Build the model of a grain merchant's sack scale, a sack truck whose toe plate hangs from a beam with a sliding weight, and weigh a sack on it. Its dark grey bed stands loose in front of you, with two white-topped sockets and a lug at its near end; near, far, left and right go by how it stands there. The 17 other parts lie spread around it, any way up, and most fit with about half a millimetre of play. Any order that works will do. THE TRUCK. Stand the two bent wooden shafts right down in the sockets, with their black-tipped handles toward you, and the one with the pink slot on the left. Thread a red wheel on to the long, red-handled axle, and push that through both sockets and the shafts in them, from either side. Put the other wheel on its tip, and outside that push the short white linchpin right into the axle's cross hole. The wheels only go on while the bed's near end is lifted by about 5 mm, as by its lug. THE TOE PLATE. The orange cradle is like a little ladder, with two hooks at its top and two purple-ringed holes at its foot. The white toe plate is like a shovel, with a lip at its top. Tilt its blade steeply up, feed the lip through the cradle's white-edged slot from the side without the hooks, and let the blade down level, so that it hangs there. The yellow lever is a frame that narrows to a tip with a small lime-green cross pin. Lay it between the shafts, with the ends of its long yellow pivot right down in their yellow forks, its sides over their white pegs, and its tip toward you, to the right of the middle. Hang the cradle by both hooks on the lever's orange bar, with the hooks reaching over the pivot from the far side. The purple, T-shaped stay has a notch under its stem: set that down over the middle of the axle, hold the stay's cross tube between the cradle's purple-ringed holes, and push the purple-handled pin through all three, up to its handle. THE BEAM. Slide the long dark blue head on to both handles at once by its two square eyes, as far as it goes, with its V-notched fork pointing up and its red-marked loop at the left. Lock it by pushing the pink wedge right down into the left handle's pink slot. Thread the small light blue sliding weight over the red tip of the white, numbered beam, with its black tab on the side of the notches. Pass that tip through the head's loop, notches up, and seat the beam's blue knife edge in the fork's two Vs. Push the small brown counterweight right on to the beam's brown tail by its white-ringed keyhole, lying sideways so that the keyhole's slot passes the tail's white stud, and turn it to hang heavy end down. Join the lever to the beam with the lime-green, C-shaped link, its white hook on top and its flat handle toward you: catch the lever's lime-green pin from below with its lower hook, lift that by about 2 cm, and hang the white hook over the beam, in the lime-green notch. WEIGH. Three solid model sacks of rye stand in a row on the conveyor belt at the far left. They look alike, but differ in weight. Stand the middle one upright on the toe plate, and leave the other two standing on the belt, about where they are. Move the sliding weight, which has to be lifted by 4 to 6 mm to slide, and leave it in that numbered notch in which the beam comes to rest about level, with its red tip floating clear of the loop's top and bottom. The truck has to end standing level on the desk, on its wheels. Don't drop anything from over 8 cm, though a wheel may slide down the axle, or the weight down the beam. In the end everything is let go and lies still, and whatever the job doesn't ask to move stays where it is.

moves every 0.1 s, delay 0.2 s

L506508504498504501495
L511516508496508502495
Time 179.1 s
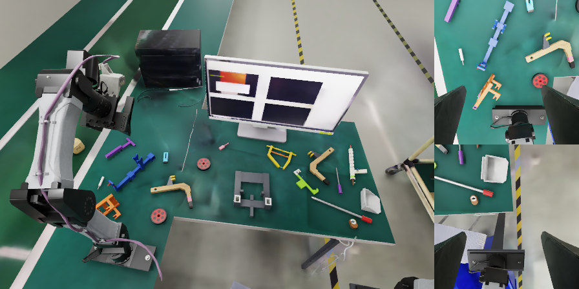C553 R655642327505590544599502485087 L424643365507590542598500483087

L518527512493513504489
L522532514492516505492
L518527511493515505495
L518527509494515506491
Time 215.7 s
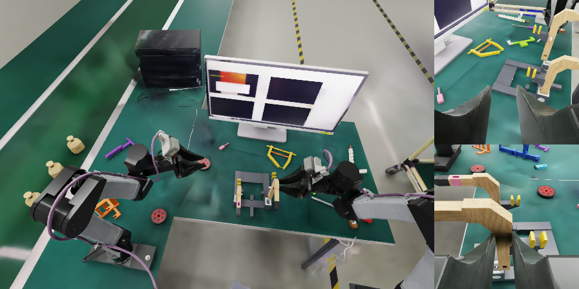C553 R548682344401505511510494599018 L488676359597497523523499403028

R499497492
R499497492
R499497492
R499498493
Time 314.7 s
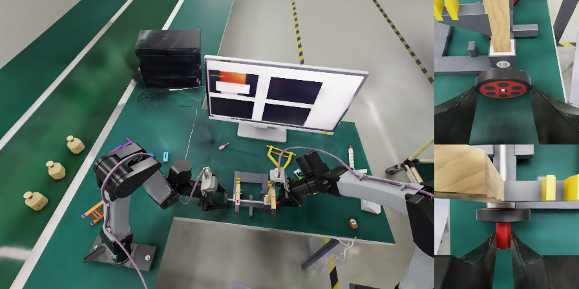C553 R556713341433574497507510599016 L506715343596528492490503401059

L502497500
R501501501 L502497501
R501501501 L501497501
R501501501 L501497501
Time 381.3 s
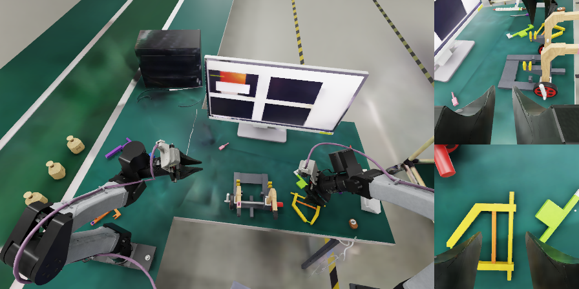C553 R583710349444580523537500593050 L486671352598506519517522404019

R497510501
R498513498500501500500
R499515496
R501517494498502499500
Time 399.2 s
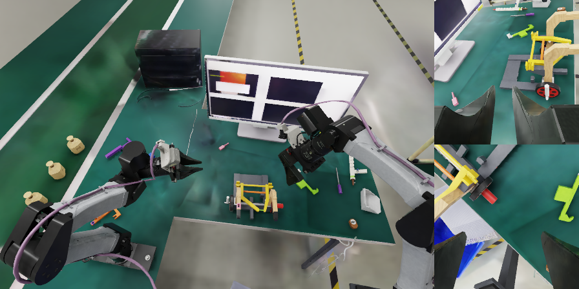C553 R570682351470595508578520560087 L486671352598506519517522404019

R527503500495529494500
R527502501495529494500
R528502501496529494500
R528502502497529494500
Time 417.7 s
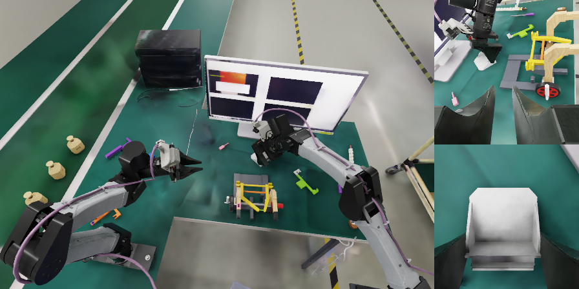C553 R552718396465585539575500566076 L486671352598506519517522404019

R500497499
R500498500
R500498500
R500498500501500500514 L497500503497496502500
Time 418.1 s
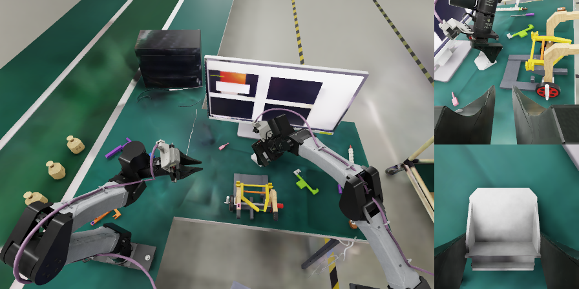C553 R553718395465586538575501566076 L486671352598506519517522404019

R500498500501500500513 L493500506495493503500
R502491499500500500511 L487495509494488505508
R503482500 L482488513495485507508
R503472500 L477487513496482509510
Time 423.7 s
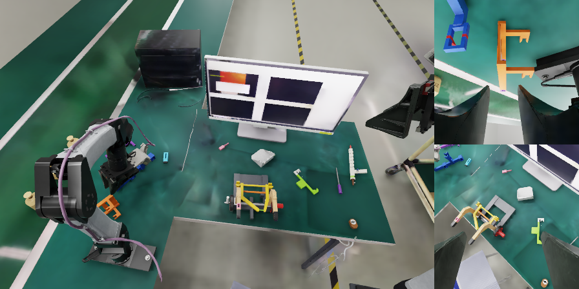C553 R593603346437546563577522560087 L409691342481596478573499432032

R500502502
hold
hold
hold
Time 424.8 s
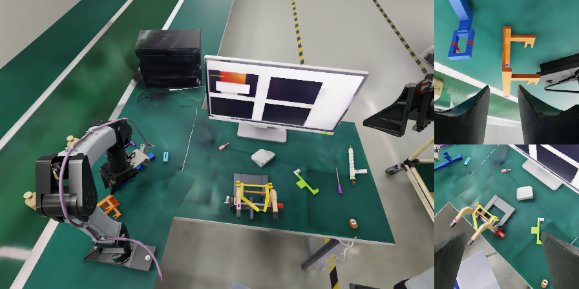C553 R592604347438547562577523560087 L407694342481596479573500432032

L500510493
R500499498 L500510493
R500499499 L499511492
R500498498 L499510492
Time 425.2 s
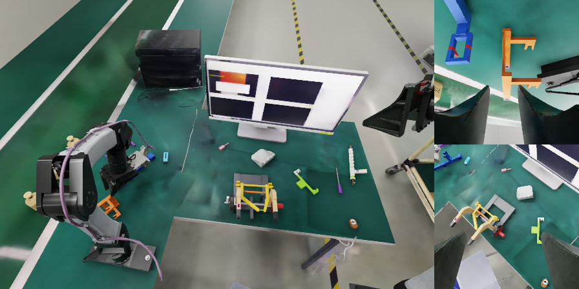C553 R592605348438547562577523560087 L407696342480596479573500431032

R500498498 L500510492
R500498498 L500510493
R500498499 L500510493
L500510492
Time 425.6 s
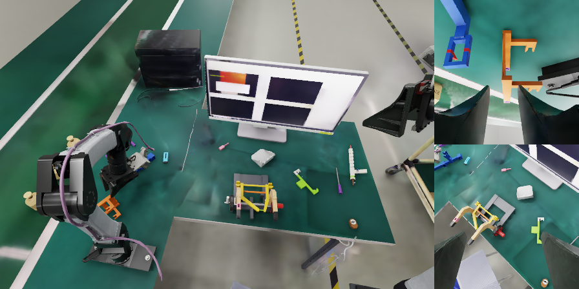C553 R592604347438547562577523560087 L407697342480596479573500431032

L500509492
L500508493
L500507493
L501506494
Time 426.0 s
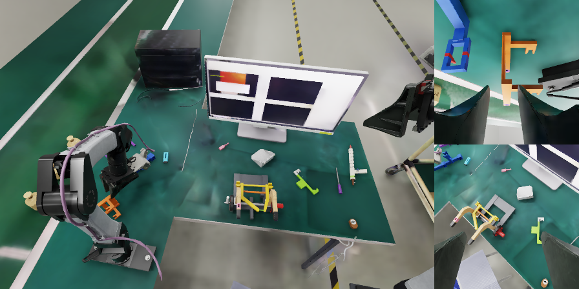C553 R592604347438547562577523560087 L407698341480596479573500431032

L501506493
L501506494
L501504495
R500502501 L500502497
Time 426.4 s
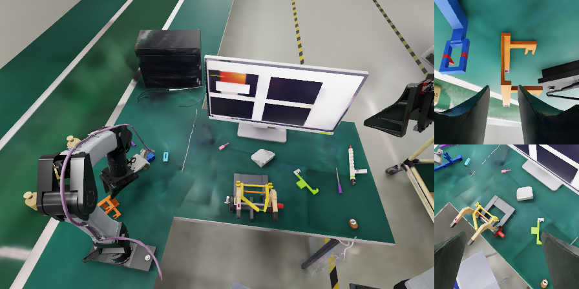C553 R592604347437546563577523560087 L407699340480595477573499431032

R500502501
R500502501
R500502501
R500502501
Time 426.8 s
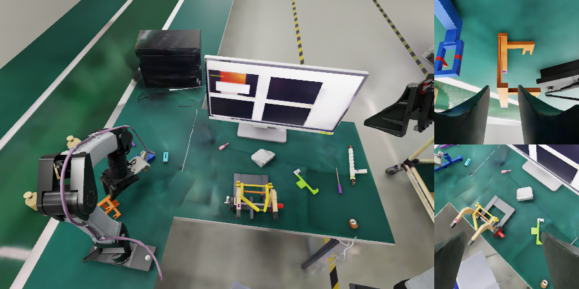C553 R592604347437546563577522560087 L407700340480595477573498431032

hold
L500500501500500500468
L500500501500500500468
L500500500500500500487
L501500500500500500490
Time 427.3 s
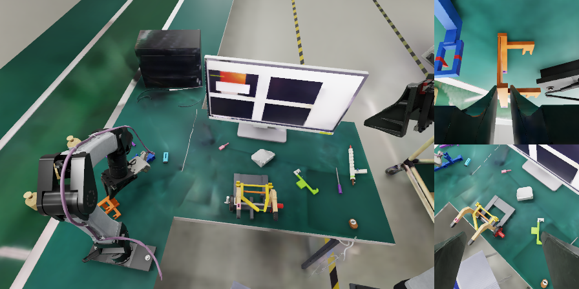C553 R593604347437547563577523560087 L407700340480595477573498431011

L501500500500500500490
L501500500500499500490
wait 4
L500488500
L500476499
L509466510507497500490
L517461524517494501490
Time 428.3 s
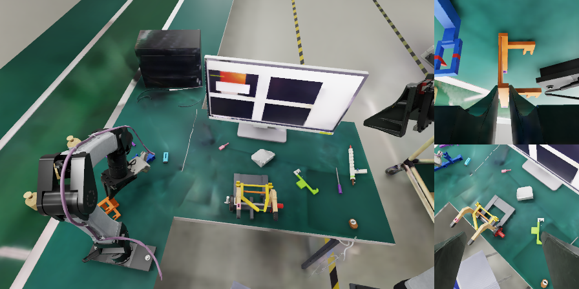C553 R592604347437547562577523560087 L407698338480594473573495431011

L526465531524490500490
L532471530526486498490
L537475527525484495490
L540475527525483493490
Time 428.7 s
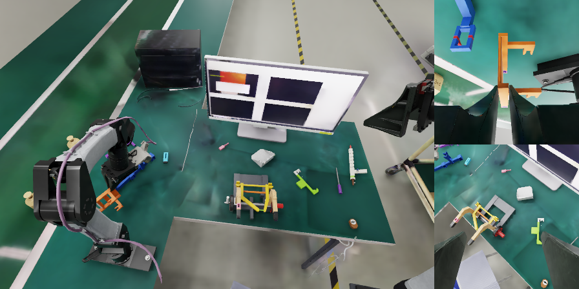C553 R592604347437547562577523560087 L412689344480597488576508436011

L530479520519486493490
L530478517518486491490
L534475518519487490490
L531476517518489490490
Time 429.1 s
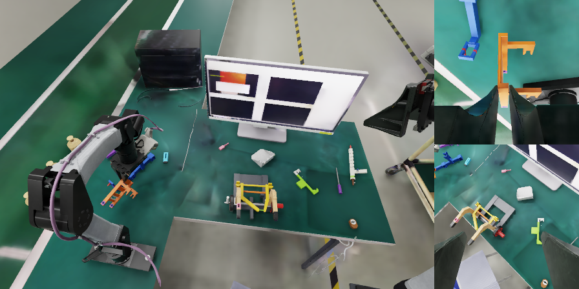C553 R592604347437547562577523560087 L421686349484599503583515447011

L535472516519488488490
L540469516520487485490
L548463516521487481490
L550459514521486479490
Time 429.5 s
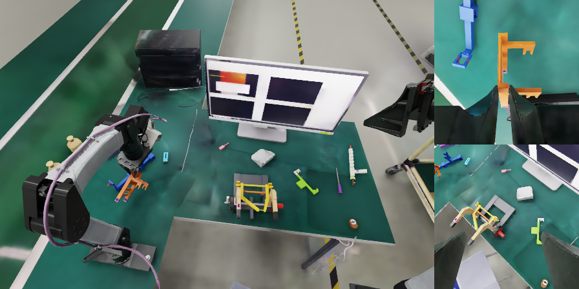C553 R592604347437547562577523560087 L432681353493598519590515459011

L549461513518487478490
L547463513515488477490
L538469510512490480490
L538471510510492480490
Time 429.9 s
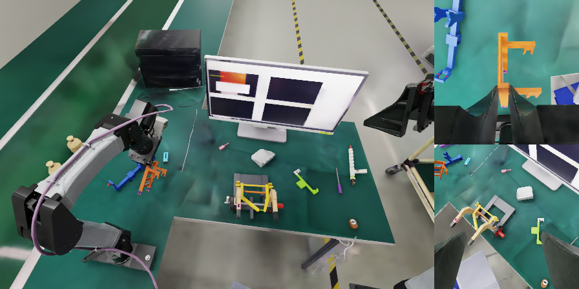C553 R592604347437547562577523560087 L447673356507593536596503471011

L541470512510493479490
L540469513510494480490
L541471514509494480490
L542473516507495480490
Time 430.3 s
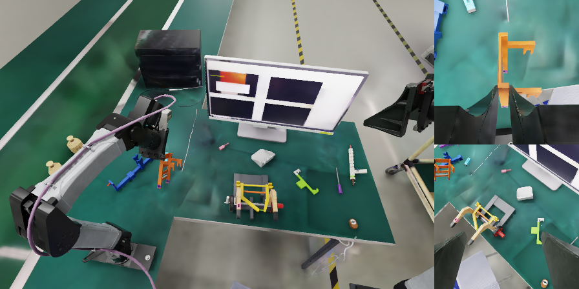C553 R592604347437547562577523560087 L458669360520587544597489478011

L543475517506495480490
L543480520505496480490
L543484521504497480490
L544485521503498480490
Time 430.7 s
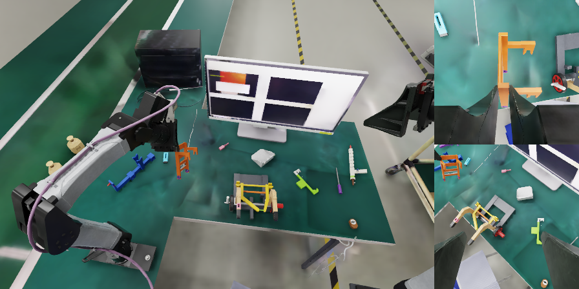C553 R592604347437547562577523560087 L470665366533579552595473482011

L534488513501499485490
L533491514500500486490
L536491519502500485490
L541492524502501484490
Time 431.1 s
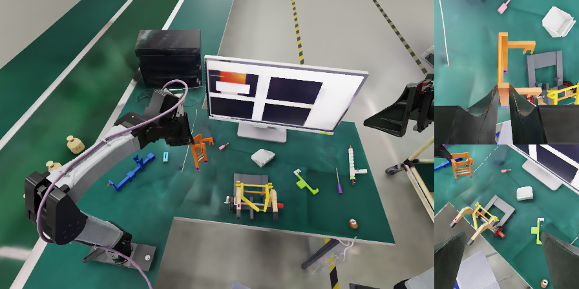C553 R592604347437547562577523560087 L481665372542572555590459484011

L532493515501501487490
L531494515501501487490
L535493519502501485490
L539500521501502484490
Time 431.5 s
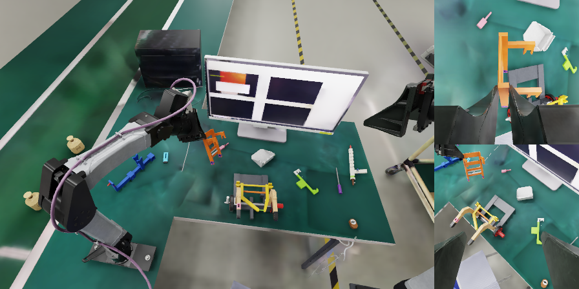C553 R592604347437547562577523560087 L490666380550565557584449484011

L531502513499503488490
L531503511498503488490
L535502513500503486490
L540506517500504484490
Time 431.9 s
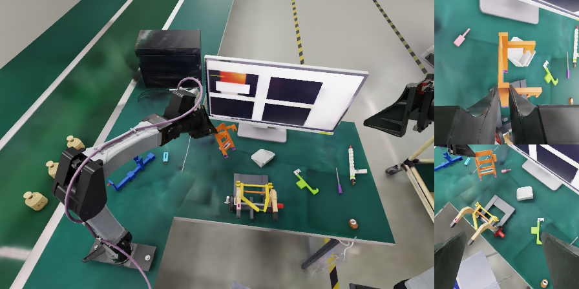C553 R592604347437547562577523560087 L499669386557558558578440484011

L531506509498504488490
L531509507497504487490
L536507509499505484490
L541512510499505482490
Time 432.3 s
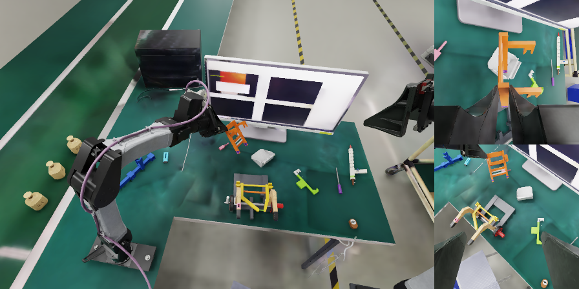C553 R592604347437547562577523560087 L509673393565548558568429482011

L529515502496505488490
L529519498495506488490
L532517499497507484490
L534521499497508484490
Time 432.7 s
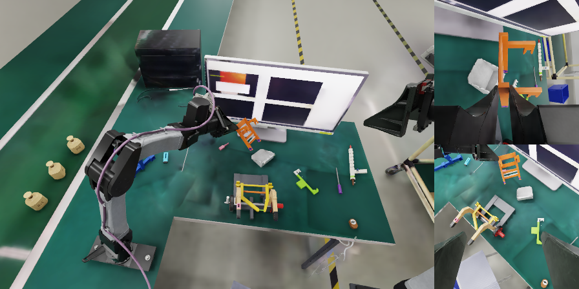C553 R592604347437547562577523560087 L518676397573538557557420480011

L533534492493510484490
L533536488493511483490
L527530486493510485490
L523530481493510487490
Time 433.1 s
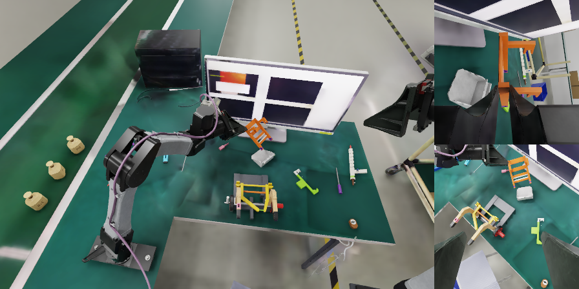C553 R592604347437547562577523560087 L529684400582519553537411475011

L519525481494510488490
L516524481495510489490
L513522483494508492490
L509520486495507495490
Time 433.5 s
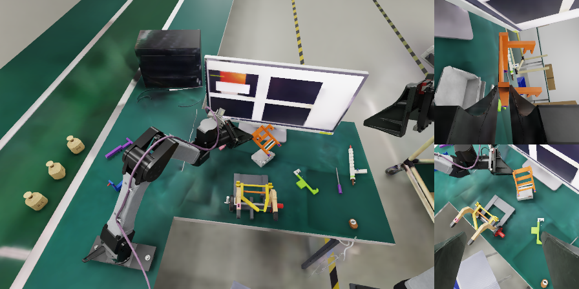C553 R592604347437547562577523560087 L534692397588508547522405476011

L507515489497505497490
L505512492498504498490
L505511493499504499490
L505511493499504499490
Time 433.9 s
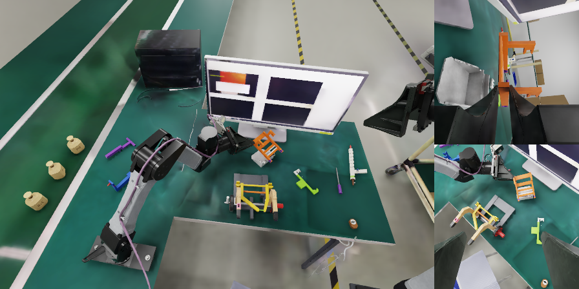C553 R592604347438547562577523560087 L535698395590506544517404479011

L505510493499504499490
L505509494500503499490
L505506494500503499490
L505503495500503499490
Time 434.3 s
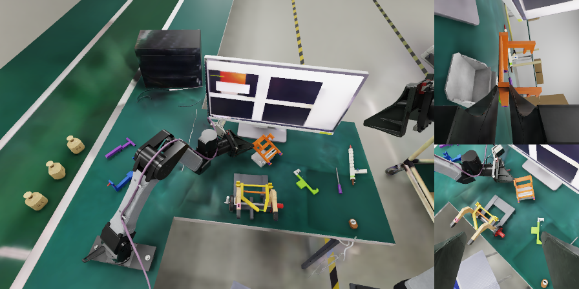C553 R592604347438547562577523560087 L535701394590507543517404480011

L505500495500503499490
L505499495501503499490
L505498495501503499490
L505499495501503499490
